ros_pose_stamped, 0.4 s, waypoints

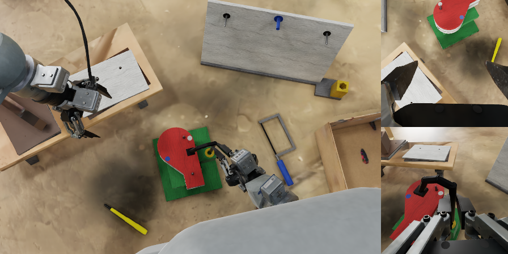R 277 -51 221, 76 43 -48, 48 -88 -1, 10. L 381 191 303, -20 -43 -88, -91 42 0, 95. Camera 112 45 1191, 22 -5 -97, -21 -98 0
right_pose: {position: {x: 0.2772, y: -0.0511, z: 0.2209}, orientation: {x: -0.835, y: -0.211, z: -0.491, w: 0.133}}
right_gripper: {position: 0.0099}
left_pose: {position: {x: 0.3810, y: 0.1909, z: 0.3027}, orientation: {x: 0.521, y: -0.819, z: 0.131, w: 0.203}}
left_gripper: {position: 0.0952}

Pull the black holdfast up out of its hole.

right_pose: {position: {x: 0.3021, y: -0.0560, z: 0.2403}, orientation: {x: -0.746, y: -0.420, z: -0.512, w: 0.058}}
right_gripper: {position: 0.0000}
left_pose: {position: {x: 0.3762, y: 0.1827, z: 0.2979}, orientation: {x: 0.506, y: -0.829, z: 0.126, w: 0.202}}
left_gripper: {position: 0.0950}
